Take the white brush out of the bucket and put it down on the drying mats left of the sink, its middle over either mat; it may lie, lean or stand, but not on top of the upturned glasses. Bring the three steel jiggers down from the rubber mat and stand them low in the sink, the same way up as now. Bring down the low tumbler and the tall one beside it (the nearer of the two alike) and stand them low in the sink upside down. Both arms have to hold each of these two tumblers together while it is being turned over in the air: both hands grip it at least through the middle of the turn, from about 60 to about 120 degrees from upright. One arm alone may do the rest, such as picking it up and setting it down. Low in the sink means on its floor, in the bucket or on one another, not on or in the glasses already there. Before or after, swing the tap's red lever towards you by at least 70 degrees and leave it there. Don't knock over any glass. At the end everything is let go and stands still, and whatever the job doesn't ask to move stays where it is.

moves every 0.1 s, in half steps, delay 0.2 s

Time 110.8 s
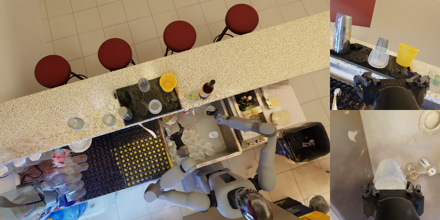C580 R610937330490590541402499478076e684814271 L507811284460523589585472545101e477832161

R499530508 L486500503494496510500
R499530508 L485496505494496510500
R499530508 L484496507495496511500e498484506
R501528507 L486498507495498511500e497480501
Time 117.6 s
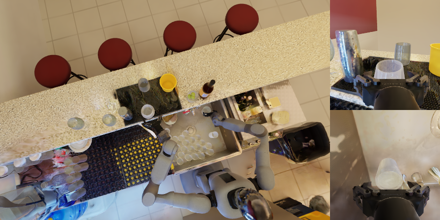C580 R610959330491590542402500478102e678832270 L467812304449526582585500553101e474813160

R494478493 L493504517
R496478494 L495504511
R495476491 L499502508
R492472493 L501504509
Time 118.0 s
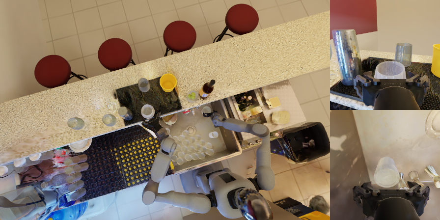C580 R609954328490590542402500478102e680829270 L465812308448526582584500553101e474813162

R490470492 L501504509
R494474493 L500504506
R491474494 L500502504500500500460
R492474493 L503502503500500500460
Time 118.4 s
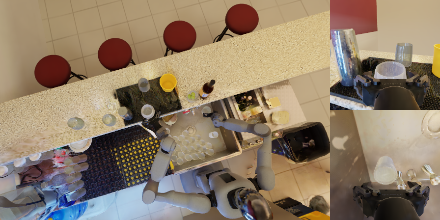C580 R608949327491590542402500478102e681826271 L464813309448526582584500554101e474813163

R490470492 L504500502500500500460
R492472493 L504502502499500502460
R492472493 L504502502499500502460
R492472493 L504496502500500500460
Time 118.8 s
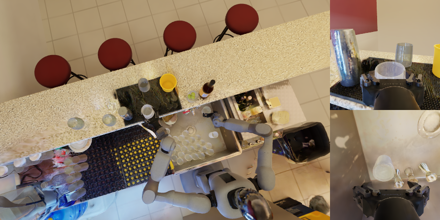C580 R606944326491590542402500478102e682823271 L464813309448526582584500554080e474813163

R492474493 L504492502e500486500
R491476494 L502488501e500486500
R494478493 L500486500
R494480493 L498484499
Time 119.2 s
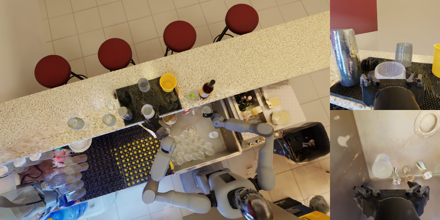C580 R605939325490590542402500478102e683821271 L464813309448526581584500554080e474812164

R496482494 L497480501
R495486496 L497480501
R490464492 L509462493
R485442485 L519448486
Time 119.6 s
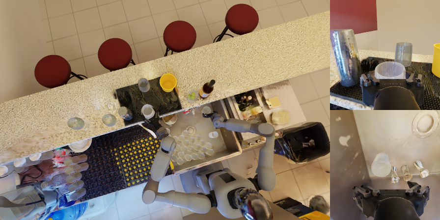C580 R604935324490590542402500478102e683819271 L465812309448527581584500554080e474811164

R484454491 L518452492
R493484497 L510474497
R503504497 L501490498
R502504496 L500490500
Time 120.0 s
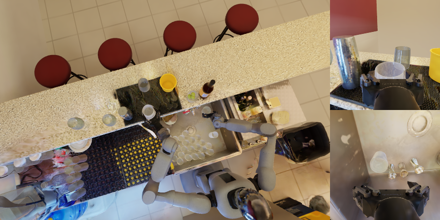C580 R601927322490590542402500478102e684815271 L467807307448527581584500554080e475810164

R502504496 L500490500
R502502496 L498490499
L498490499
L500490500
L500494500
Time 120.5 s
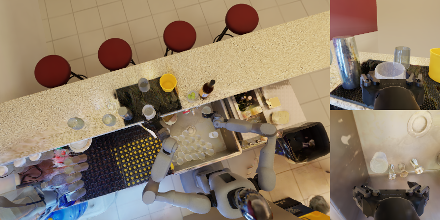C580 R601927322490590542402499478102e684815271 L467806307448527581584500554080e475810164

hold
hold
hold
L522500483
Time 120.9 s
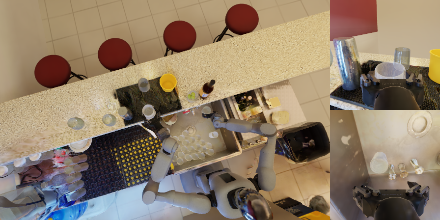C580 R601927322490590542402500478102e684815271 L467806307448526581584500554080e475810164

L544500466
L560498460
L560498460
L559498461
L559498461
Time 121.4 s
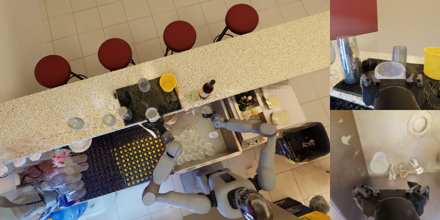C580 R601927322490590542402500478102e684815271 L474806301448526581584500554080e474810162

L562498465502504496490
L563498467503504493490
L566498475505506489490
L570498483507508483490
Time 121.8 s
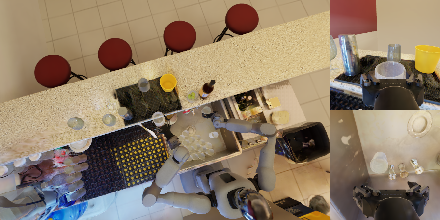C580 R601927322490590542402500478102e684815271 L486806294449527582584498554080e474810161

L571498490509512478490
L572498497512512477490
L568498502511512472490
L571504507510514470490
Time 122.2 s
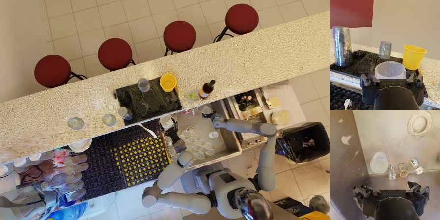C580 R601927322490590542402500478102e684815271 L499805291458528586586483548080e474810160

L568500508513514469490
L568504508513514469490
L566504508510514470490
L566502508510514470490
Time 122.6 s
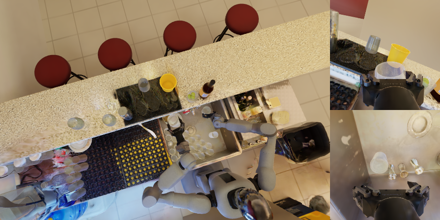C580 R601927322490590542402500478102e684815271 L513804292472528592584461537080e474810160

L566500508513514469490
L566502508513514469490
L561504505509512471490e501526507
L550504505507510477490e503526510
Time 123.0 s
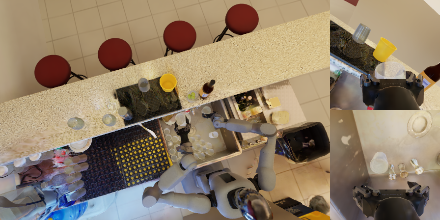C580 R601927322490590542402500478102e684815271 L527804294488524596576439525080e474812160

L545504506506510481490
L525502502505506489490
L521502502504504491490
L523502503505504489490
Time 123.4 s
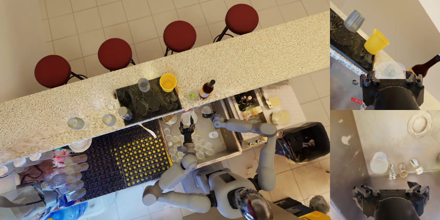C580 R601927322490590542402500478102e684815271 L536804295497520598567428517080e474816161

L524504504502506490490
L523504503501504492490
L518500503503504493490
L519502501503504493490
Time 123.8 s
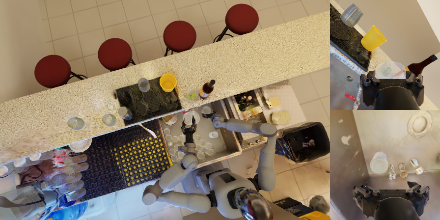C580 R601927322490590542402500478102e684815271 L540804295501518598563423513080e474817161

L517502500503504493490
L514502502503504493490
L510502502
L504504500
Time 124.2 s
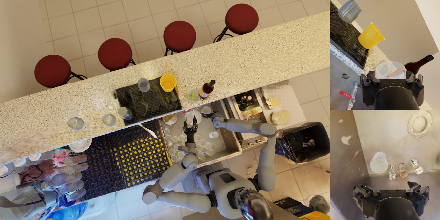C580 R601927322490590542402500478102e684815271 L543803296504515599559420510080e474818162

L503502499
L503502499
L502502501
L502504501
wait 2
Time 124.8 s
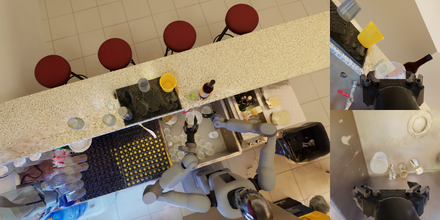C580 R601927322490590542402500478102e684815271 L544803296505515599558419509080e475818162

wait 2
R501474492492502514500
R500448483486504529500
R503428488487506536500
R499428482487506536500
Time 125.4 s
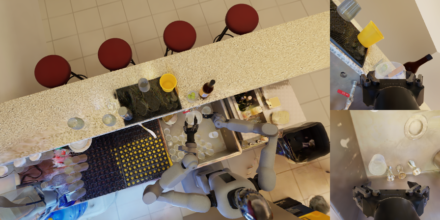C580 R602925320485591538403492479102e689814270 L544804296505515599558419509080e475818162

R499430480486506535500
R499428480486504535500
R499428482486504535500
R500430483486506535500
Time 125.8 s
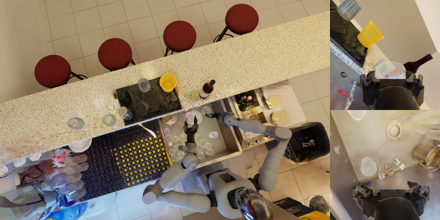C580 R602911316463588529407466485102e706811263 L544804296505515599558419509080e475818162

R500430483487506536500
R500430483488506534500
R499432482486504533500
R495432481486504535500
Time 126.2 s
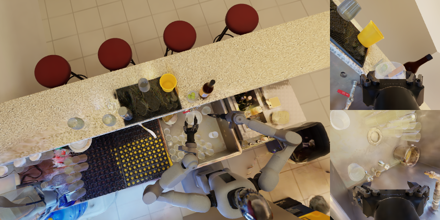C580 R601898311443579522418443493102e720811255 L544804296505515599558419509080e475818162

R494434483486506535500
R492436482486506535500
R489436480486506535500
R489438480486504533500
